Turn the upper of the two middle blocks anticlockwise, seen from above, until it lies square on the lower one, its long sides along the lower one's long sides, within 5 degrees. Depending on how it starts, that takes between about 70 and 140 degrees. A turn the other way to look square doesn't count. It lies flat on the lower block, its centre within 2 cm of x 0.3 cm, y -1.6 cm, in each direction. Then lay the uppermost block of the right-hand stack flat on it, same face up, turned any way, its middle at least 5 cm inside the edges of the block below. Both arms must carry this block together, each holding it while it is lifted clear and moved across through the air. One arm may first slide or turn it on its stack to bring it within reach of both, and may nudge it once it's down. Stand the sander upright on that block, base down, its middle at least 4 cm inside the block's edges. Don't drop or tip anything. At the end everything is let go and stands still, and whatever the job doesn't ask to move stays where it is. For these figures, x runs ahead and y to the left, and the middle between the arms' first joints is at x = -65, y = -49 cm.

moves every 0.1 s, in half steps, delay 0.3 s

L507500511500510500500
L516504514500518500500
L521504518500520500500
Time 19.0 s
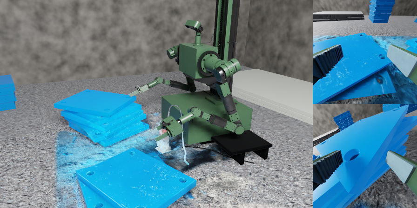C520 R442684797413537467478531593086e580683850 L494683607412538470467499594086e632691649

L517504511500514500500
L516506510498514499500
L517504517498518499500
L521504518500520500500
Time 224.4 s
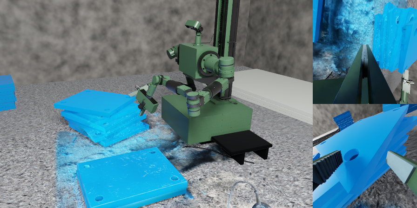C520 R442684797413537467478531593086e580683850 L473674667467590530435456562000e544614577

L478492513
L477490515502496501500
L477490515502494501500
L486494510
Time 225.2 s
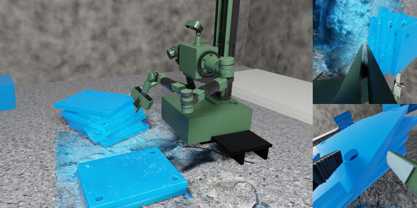C520 R442684797413537467478531593086e580683850 L464671672465589529431454556000e537612583

L474498512
L474498512502498501500
L474498512502496501500
L481500510
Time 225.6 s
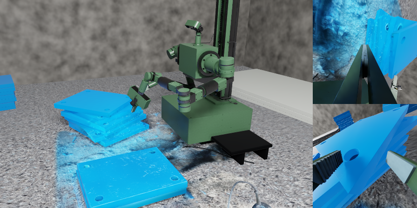C520 R442684797413537467478531593086e580683850 L458671674464589529430454554000e534612586

L481500510
L475500510503498499500
L474500512503496499500
L474502512
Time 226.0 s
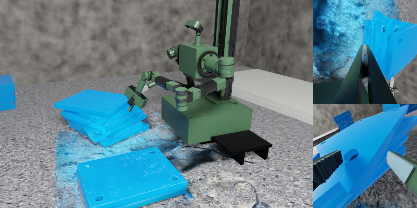C520 R442684797413537467478531593086e580683850 L454670676463588529429453553000e531612589

L474502512500498500500
L474500512502496501500
L474500512
L479500511
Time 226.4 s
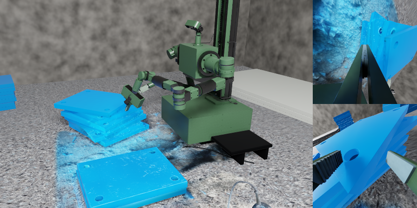C520 R442684797413537467478531593086e580683850 L448670678463588529428453551000e528612593

L479500511500498500500
L475500510500496500500
L474500512
L474500512502496501500
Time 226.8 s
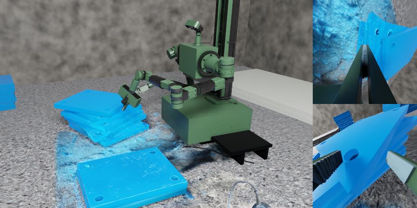C520 R442684797413537467478531593086e580683850 L443670680462588529427452549000e525611596

L474500512e488508521
L474500512502498501500
L474502514503496499500
L479502511
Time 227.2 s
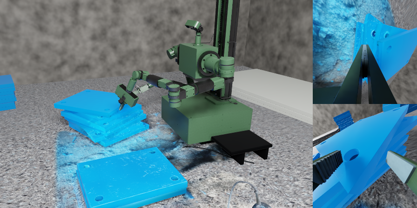C520 R442684797413537467478531593086e580683850 L437670682461587528426452546000e522611600

L479500510
L477500511500498500500
L474500512
L474502514502496501500
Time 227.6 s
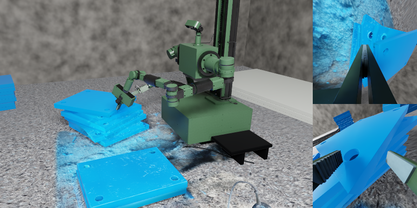C520 R442684797413537467478531593086e580683850 L433671684460587528425452545000e520612604

L474500512
L474500512500498500500
L474500512500496500500
L479500511
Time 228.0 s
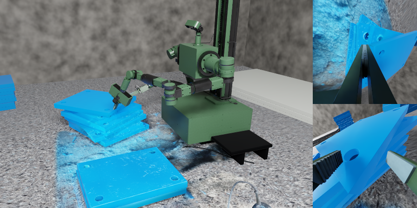C520 R442684797413537467478531593086e580683850 L427671686460587528424451542000e517612609

L479502511502498501500
L476504513503498499500
L474504512503496499500
L474504512
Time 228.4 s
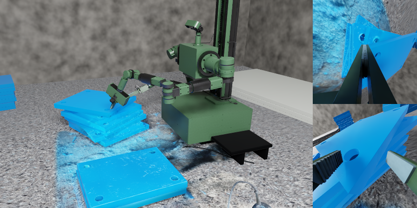C520 R442684797413537467478531593086e580683850 L422671688459587528423450540000e515611614

L477504511500498500500
L479502511500498500500
L481502510502498501500
L484504509
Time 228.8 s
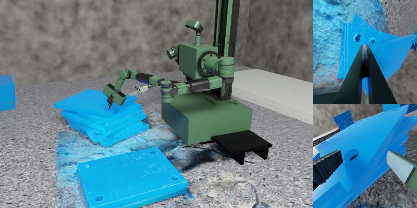C520 R442684797413537467478531593086e580683850 L416671691458587528422450538000e513611620

L486504508500498500500
L486504508
L487504506
L489504507500498500500
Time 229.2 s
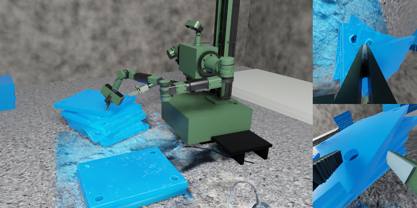C520 R442684797413537467478531593086e580683850 L412672692458586528422450536000e511611624

L489504507
L490504505
L492502504
L494502504
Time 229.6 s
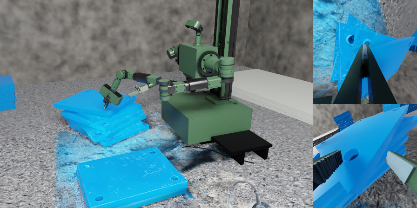C520 R442684797413537467478531593086e580683850 L410672693457586527421450535000e510611628

L492502504502498501500
L492502504
L497502503
L499506502
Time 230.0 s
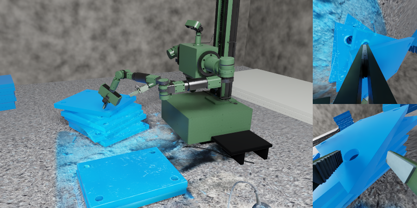C520 R442684797413537467478531593086e580683850 L408673694457586527421449535000e510611630

L500508500
L500510500
L500510500
L500510500
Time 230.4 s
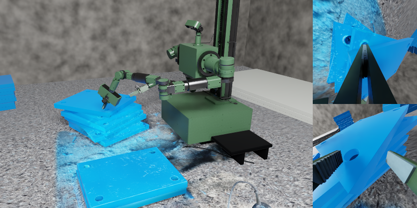C520 R442684797413537467478531593086e580683850 L407674695457586527421449534000e510612631

L500508500
L500504500
hold
hold
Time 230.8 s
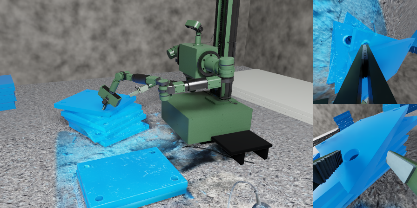C520 R442684797413537467478531593086e580683850 L408675695457586528421449534000e510613631

hold
L501514503
L502524505
L502530505
L501528504
L501528504
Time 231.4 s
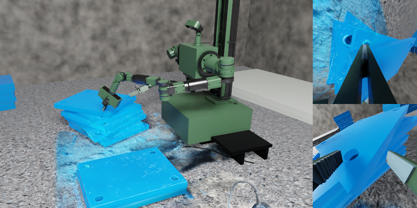C520 R442684797413537467478531593086e580683850 L408678695457586528421449534000e510614631

L502528505
L503528503
L502528505
L501528504
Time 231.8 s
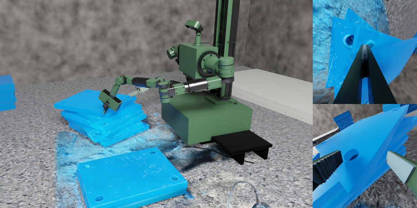C520 R442684797413537467478531593086e580683850 L408684696457586528421449534000e510617633

L501528504
L504516508
L508506514
L506498513
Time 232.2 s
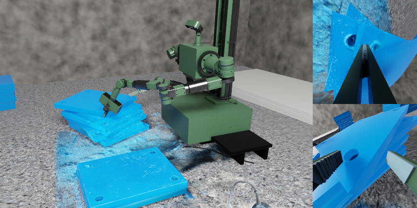C520 R442684797413537467478531593086e580683850 L408690697457586528421449534000e511620634

L504494512
L504494512
L506494513
L509494512
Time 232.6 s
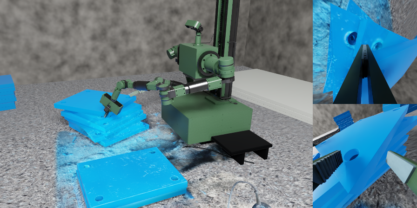C520 R442684797413537467478531593086e580683850 L409690699457586528421449534000e511621635

L510492512501498498500
L512492515501496498500
L513494517
L513494517502498501500
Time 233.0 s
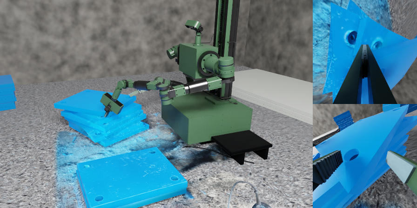C520 R442684797413537467478531593086e580683850 L410690699456586525420450534000e511620634

L513492517
L510492519502498501500
L510492519
L507492515503498499500
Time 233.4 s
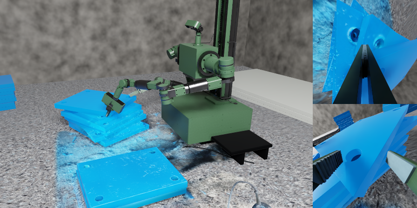C520 R442684797413537467478531593086e580683850 L412689701456587523419451532000e511620634

L505492515
L507494515502498501500
L507492515
L503494510
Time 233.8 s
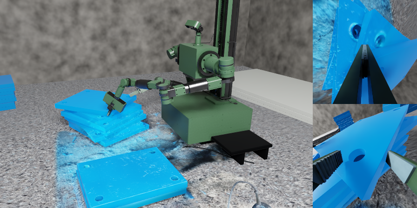C520 R442684797413537467478531593086e580683850 L414689702456587522418451531000e511619634

L499494504
L499494504
L497494501
L496494499
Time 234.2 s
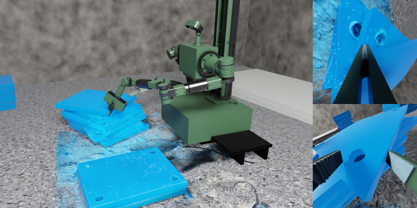C520 R442684797413537468478530593086e580683850 L415688702456587522419451531000e511619633

L497496497
L497496497
L496498494
L496498492
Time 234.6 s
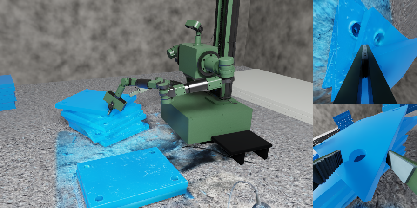C520 R442684797413537468478530593086e580683850 L414687703456587523419450531000e511619633

L498498493
L498498495
hold
hold
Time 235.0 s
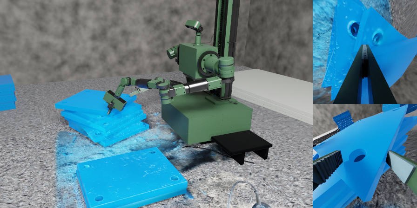C520 R442684797413537468478530593086e580683850 L414686702456586524419450530000e511618632

hold
L492508499
L484516498
L482520498
L483522500500502500500
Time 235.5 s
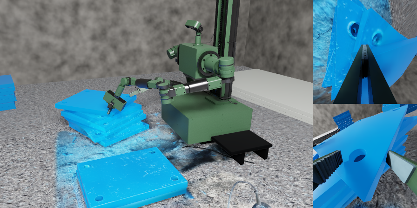C520 R442684797413537468478530593086e580683850 L413687702456586525419450530000e511619633

L484518498
L495510507
L503502514
L508498514
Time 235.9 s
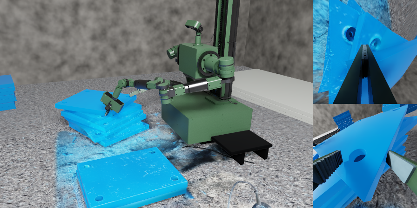C520 R442684797413537468478530593086e580683850 L409690701455586525420449531000e510620636

L511494510
L514492509
L514492507
L515494506
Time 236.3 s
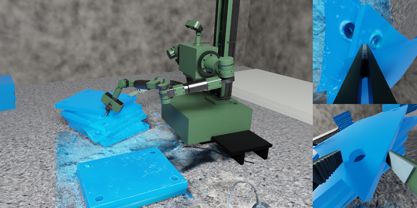C520 R442684797413537468478530593086e580683850 L410690704455586525420449531000e510620637

L519496507501498498500
L518496509
L520496509500498500500
L521496512502496501500
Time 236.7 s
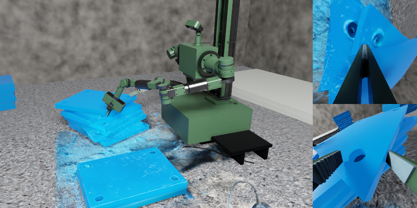C520 R442684797413537468478530593086e580683850 L412689703455586523419450531000e510620635

L521496512
L520498514501498498500
L500500500500500500500
L500500500500500500500
